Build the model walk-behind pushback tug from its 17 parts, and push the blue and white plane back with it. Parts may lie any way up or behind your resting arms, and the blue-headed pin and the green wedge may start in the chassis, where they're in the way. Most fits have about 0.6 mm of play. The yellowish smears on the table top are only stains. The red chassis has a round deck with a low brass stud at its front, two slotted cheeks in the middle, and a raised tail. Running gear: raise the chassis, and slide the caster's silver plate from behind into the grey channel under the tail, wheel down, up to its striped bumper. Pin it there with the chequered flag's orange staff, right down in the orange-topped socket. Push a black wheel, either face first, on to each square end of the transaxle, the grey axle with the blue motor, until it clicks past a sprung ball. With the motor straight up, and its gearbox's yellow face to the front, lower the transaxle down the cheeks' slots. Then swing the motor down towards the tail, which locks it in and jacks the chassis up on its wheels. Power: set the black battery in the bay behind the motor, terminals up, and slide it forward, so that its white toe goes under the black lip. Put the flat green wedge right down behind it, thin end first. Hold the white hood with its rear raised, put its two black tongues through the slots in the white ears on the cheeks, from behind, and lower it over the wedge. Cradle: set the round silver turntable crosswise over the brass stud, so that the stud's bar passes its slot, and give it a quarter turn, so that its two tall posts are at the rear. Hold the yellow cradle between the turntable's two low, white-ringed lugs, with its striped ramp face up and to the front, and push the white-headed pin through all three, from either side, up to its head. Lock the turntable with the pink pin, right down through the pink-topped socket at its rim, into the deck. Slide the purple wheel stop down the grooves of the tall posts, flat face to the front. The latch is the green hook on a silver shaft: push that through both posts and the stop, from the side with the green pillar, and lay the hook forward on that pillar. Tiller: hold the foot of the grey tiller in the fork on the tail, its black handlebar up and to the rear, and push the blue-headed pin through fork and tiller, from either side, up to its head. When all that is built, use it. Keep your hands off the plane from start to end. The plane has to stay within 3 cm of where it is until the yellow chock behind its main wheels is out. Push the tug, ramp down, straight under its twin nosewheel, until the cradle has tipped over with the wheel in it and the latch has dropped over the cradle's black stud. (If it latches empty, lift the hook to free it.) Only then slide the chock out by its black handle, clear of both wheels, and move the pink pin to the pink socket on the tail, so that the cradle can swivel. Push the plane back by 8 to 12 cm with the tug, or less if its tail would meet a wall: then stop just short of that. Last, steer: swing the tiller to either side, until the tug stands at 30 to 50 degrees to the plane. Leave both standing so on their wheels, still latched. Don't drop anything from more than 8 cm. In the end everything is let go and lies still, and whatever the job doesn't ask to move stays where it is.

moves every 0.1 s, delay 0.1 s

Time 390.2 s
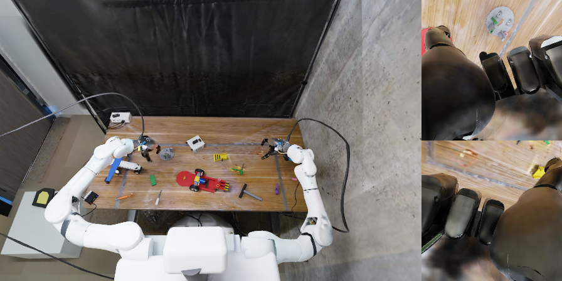C556 R583782416466594496487491401086e615747296 L420784407497599488534512593054e366716305

L467495507499482490500
L468496507500482491500
L468497507500483491500
L480500504501489494500e499523485
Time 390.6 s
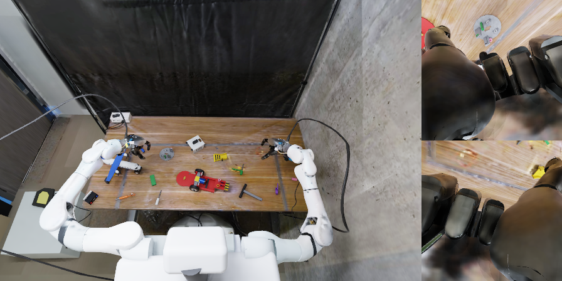C556 R583782416466594496487491401086e615747296 L409781411513598488514510599054e364717299

L479503500500488493500e500521482
L475504501500486492500e500517482
L475504502499486492500e500513484
L482504500499490495500
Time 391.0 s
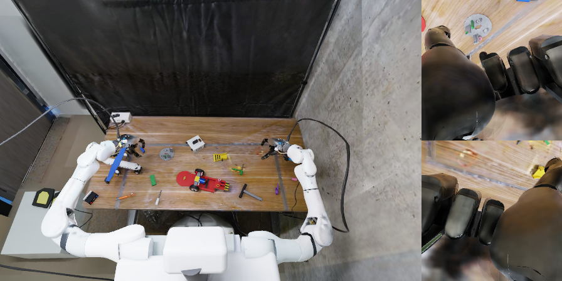C556 R583782416466594496487491401086e615747296 L402780412523597492501508600054e364722295

L487505500499494497500
L491503501500495497500
L489501502500494497500
L491501501500495497500
